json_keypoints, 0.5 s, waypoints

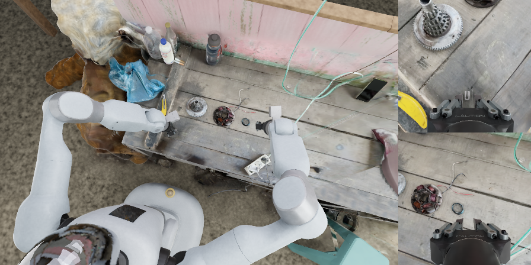R 610 -366 151, 32 11 -94, 32 -95 0, 24. L 484 45 12, 14 -16 -98, -75 -66 0, 23. Camera 240 -172 1246, 21 7 -97, 30 -95 0
{"right": {"points": [571.5, -379.3, 263.5, 603.2, -345.4, 150.7, 617.1, -386.6, 150.6]}, "left": {"points": [466.8, 64.1, 129.2, 467.9, 31.0, 11.8, 499.9, 59.4, 11.9]}}

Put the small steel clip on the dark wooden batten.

{"right": {"points": [572.1, -379.3, 263.9, 603.7, -345.3, 151.1, 617.8, -386.7, 151.1]}, "left": {"points": [468.0, 64.1, 128.2, 477.7, 39.2, 10.7, 492.5, 52.6, 10.8]}}
